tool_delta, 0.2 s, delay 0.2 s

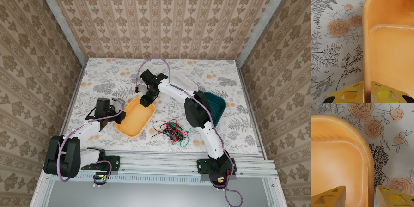R -73 884 524, -39 92 2, 50 20 84, 33. L -202 891 457, 47 70 54, 84 -16 -52, 5. Camera 948, -2 86 50, 100 2 0

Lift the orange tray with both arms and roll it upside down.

R500504507496500500491 L501500500500500500495
